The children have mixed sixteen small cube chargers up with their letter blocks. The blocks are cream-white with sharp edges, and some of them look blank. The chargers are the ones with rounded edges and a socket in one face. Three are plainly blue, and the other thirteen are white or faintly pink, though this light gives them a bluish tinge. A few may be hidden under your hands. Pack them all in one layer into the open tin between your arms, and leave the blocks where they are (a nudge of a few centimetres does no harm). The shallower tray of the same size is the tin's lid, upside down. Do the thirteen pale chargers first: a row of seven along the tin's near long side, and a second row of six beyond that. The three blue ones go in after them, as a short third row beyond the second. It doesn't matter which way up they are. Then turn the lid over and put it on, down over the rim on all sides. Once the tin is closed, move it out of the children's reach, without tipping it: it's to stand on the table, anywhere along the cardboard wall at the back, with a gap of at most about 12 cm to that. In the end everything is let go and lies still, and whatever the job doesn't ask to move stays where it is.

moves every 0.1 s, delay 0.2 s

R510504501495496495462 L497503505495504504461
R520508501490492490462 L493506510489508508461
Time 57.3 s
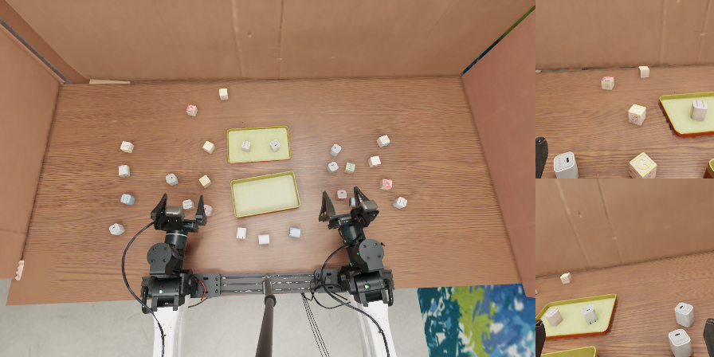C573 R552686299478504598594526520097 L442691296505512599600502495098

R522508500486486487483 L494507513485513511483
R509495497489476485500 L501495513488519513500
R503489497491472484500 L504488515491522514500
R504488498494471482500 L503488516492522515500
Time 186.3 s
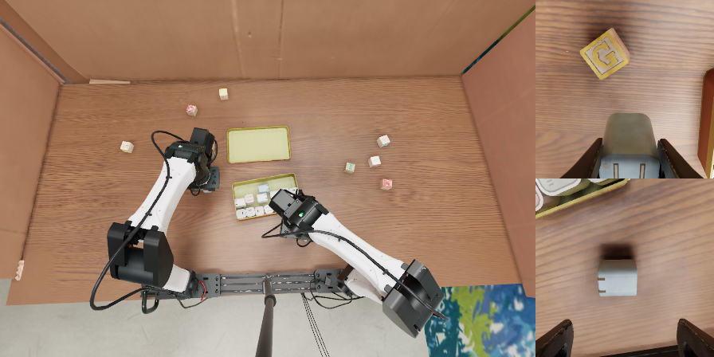C573 R525714272500600497599499483064 L456712309498600497600503505029

L548488512504494498490
L538489510503495498490
L537490510503494498490
L538491509503494497490
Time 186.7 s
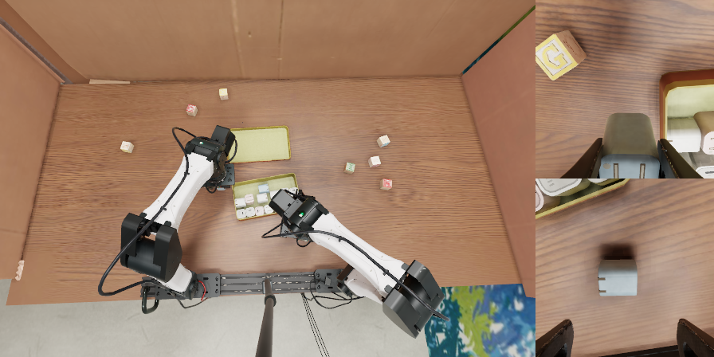C573 R525714272500600497599499483064 L467711311497600497600503508029

L541492509503495497490
L537492507503496497490
L527491507503496497490
L522494505503497497490
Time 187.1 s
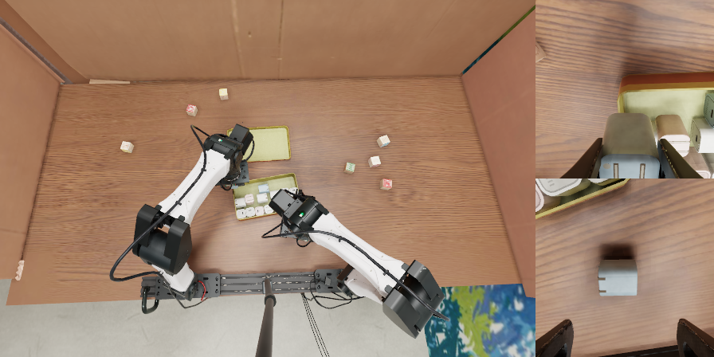C573 R525714272500600497599499483064 L477712312498600496599503512029

L519497504502497498490
L519498504502498498490
L519498504503499497490
L518496505504499497490
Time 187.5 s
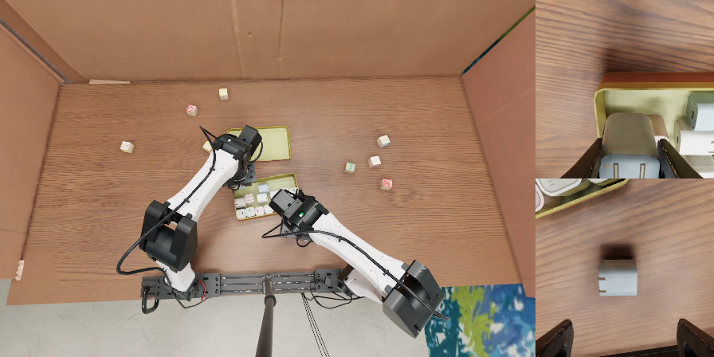C573 R525714272500600497599499483064 L481714312497600495599503515029

L518496505504499497490
L516498504503499497490
L516500504502499497490
L514498503502500497490
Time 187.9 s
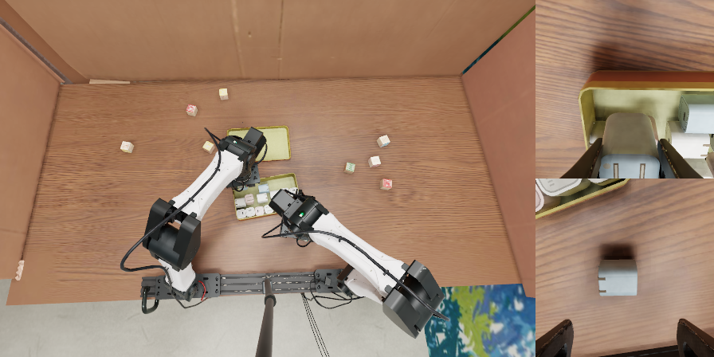C573 R525714272500600497599499483064 L483715312498600495599503517029

L512497503502500498490
L511494503503500498490
L510494504503500498490
L510494504503501498490
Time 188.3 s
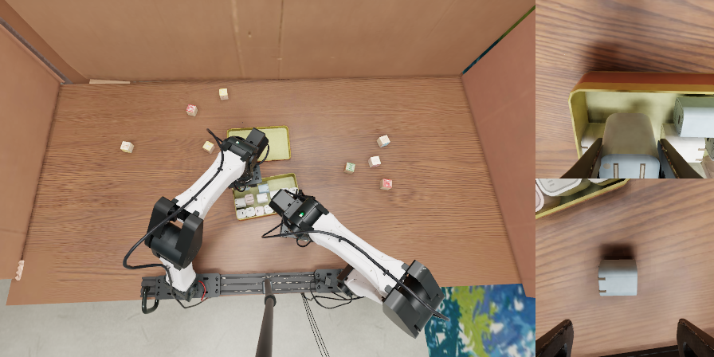C573 R525714272500600497599499483064 L484716312498600495598503518029

L510494504503501497490
L509494504502501498490
L506494504
L504495504
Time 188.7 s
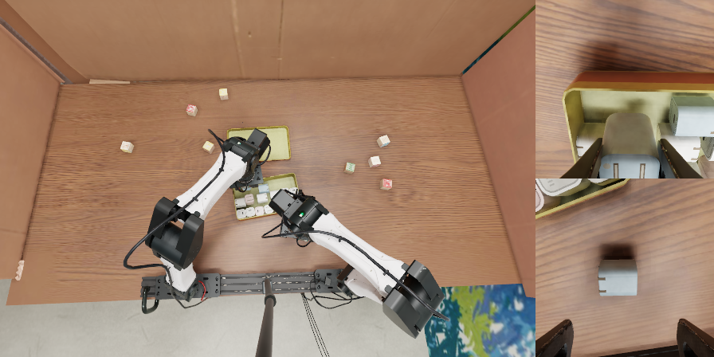C573 R525714272500600497599499483064 L485716312498600496598502517029

L502498501
hold
hold
hold
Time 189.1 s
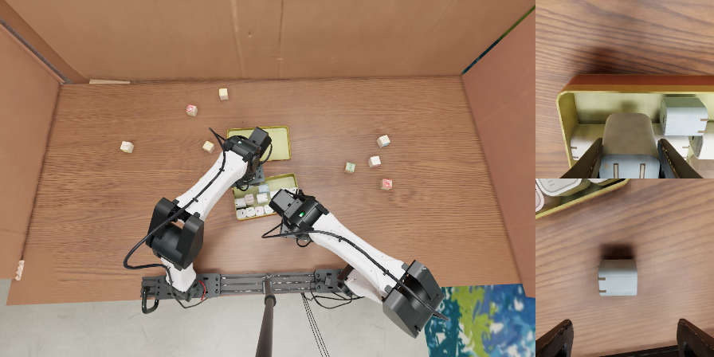C573 R525714272500600497599499483064 L487715313500600498598501517029

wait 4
L498506496
L496513493
L495513491
L494508490
L496502494
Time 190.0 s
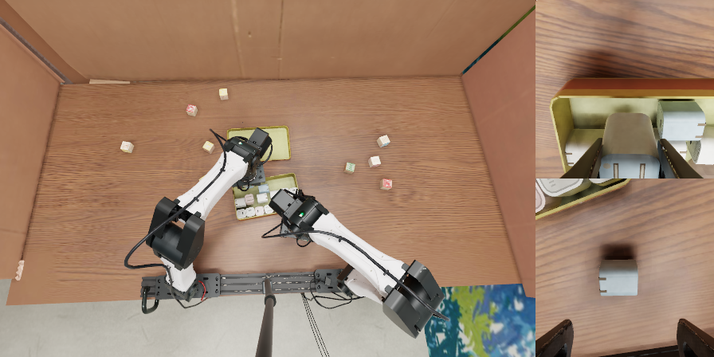C573 R525714272500600497599499483064 L487717313500600498599500517029

L497501495
L497501495
L497501495
R500515501 L498506496
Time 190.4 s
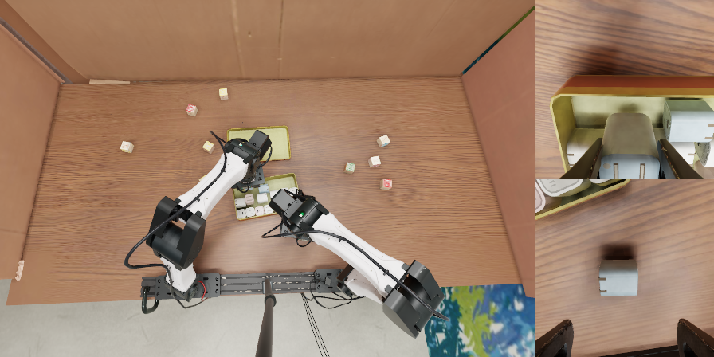C573 R525714272500600497599499483064 L487718312500600497599501517029

R499530501 L499509498
R503536497499499498500 L499509498
R510543490495499495500 L499511499
R510544491496499495500 L499514499
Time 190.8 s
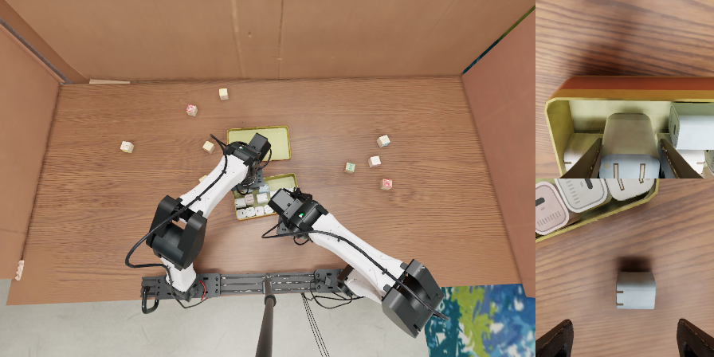C573 R522716275496600501599504484064 L486721311500600497599501517029

R510537491496500495500 L499515499
R511528491495500494500 L498515497
R510518492496500495500 L505513495
R510514493497500496500 L511513492
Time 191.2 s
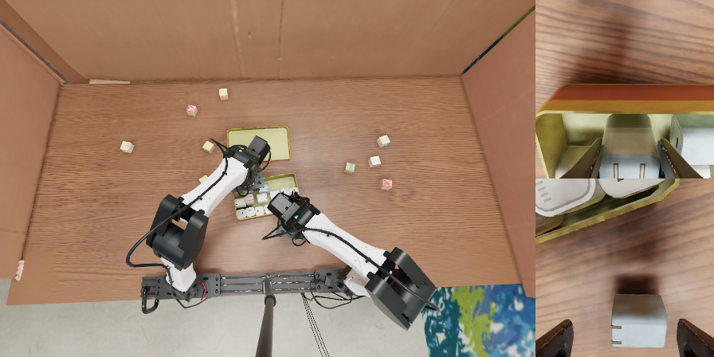C573 R522726275496600500599504484064 L487724312501600499599500517029

R510513492497500496500 L509512493
R510512492497500496500 L504510496
R510512492497500496500 L499508498
R510512492497500496500 L498508499
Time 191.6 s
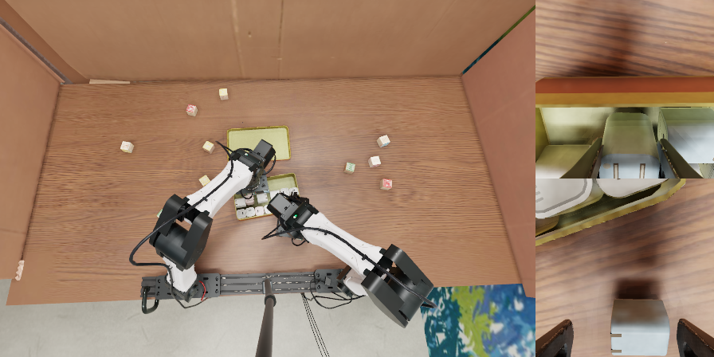C573 R522727275497600500599503484064 L490726310501600499599499516029

R508509494497500496462 L498508499498499501514
R505505497499500498462 L498508499498499501507
R503502499500500499483 L498506499
R503502499500500499493 L498504499
